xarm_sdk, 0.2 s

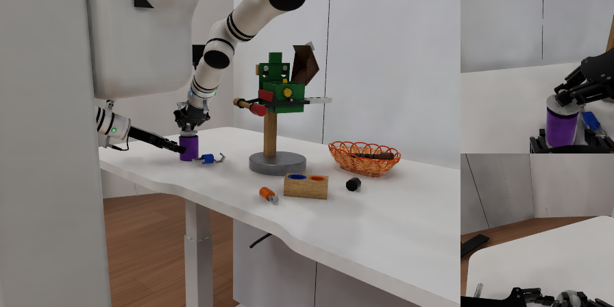R 333 240 90, 32 72 -61, 91 -41 0, 16. L 299 252 38, 86 -30 -41, -33 -94 0, 63. Camera -362 -607 282, 69 68 -24, 70 -71 0
right.set_servo_cartesian([333.1, 239.8, 90.4, -179.6, -52.3, 65.5])
right.set_gripper_position(220)
left.set_servo_cartesian([299.1, 252.3, 38.1, 179.9, -66.0, -19.3])
left.set_gripper_position(834)

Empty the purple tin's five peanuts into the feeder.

right.set_servo_cartesian([335.4, 238.8, 101.3, -180.1, -52.2, 65.8])
right.set_gripper_position(0)
left.set_servo_cartesian([328.7, 241.7, 24.6, 179.6, -66.1, -19.1])
left.set_gripper_position(850)
